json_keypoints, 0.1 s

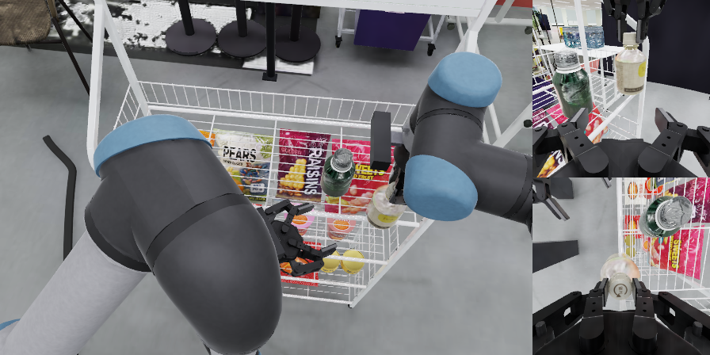R 498 -215 426, 0 0 -100, 100 0 0, 30. L 438 -90 339, 53 -81 -27, -84 -55 0, 85. Camera 145 -27 1071, 47 7 -88, 14 -99 -1
{"right": {"points": [497.9, -214.5, 546.0, 473.1, -214.7, 425.9, 523.5, -214.8, 426.1]}, "left": {"points": [375.0, 6.4, 370.9, 394.5, -119.1, 339.0, 482.2, -61.7, 338.7]}}

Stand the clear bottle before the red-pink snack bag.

{"right": {"points": [476.8, -200.2, 542.8, 466.4, -200.3, 422.8, 486.9, -200.3, 422.8]}, "left": {"points": [368.7, -19.0, 367.8, 389.7, -144.5, 336.6, 476.9, -85.9, 336.6]}}
